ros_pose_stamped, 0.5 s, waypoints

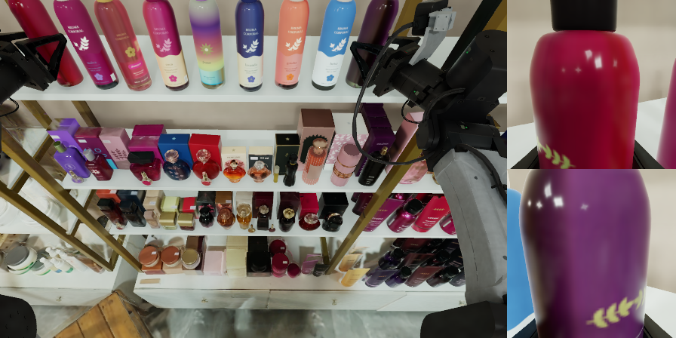R 505 -220 388, 81 57 12, 58 -81 -3, 45. L 505 342 397, 92 -37 13, -38 -93 3, 45. Camera 43 -21 616, 62 0 -78, 1 -100 0
right_pose: {position: {x: 0.5051, y: -0.2203, z: 0.3884}, orientation: {x: -0.635, y: -0.193, z: -0.709, w: 0.237}}
right_gripper: {position: 0.0448}
left_pose: {position: {x: 0.5045, y: 0.3424, z: 0.3966}, orientation: {x: 0.650, y: -0.116, z: 0.735, w: 0.155}}
left_gripper: {position: 0.0448}

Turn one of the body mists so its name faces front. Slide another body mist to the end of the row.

right_pose: {position: {x: 0.4975, y: -0.2236, z: 0.4009}, orientation: {x: -0.653, y: -0.063, z: -0.751, w: 0.076}}
right_gripper: {position: 0.0340}
left_pose: {position: {x: 0.4934, y: 0.3753, z: 0.4085}, orientation: {x: 0.655, y: 0.044, z: 0.754, w: -0.037}}
left_gripper: {position: 0.0337}
